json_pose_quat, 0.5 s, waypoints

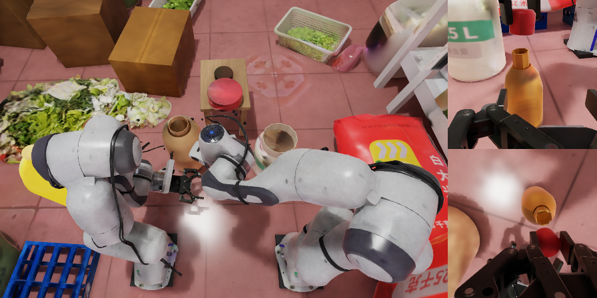R 258 37 196, 1 0 -100, -93 -36 -1, 30. L 238 92 114, -4 -98 -22, -100 6 -7, 88. Camera -83 -12 1107, 46 2 -89, 1 -100 -2
{"right": {"position": [0.258, 0.037, 0.196], "rotation": [0.003, -0.824, 0.566, -0.001], "gripper": 0.030}, "left": {"position": [0.238, 0.092, 0.114], "rotation": [0.436, 0.518, -0.583, 0.449], "gripper": 0.088}}

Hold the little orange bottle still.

{"right": {"position": [0.258, 0.037, 0.197], "gripper": 0.000}, "left": {"position": [0.256, 0.069, 0.083], "rotation": [0.419, 0.574, -0.526, 0.468]}}
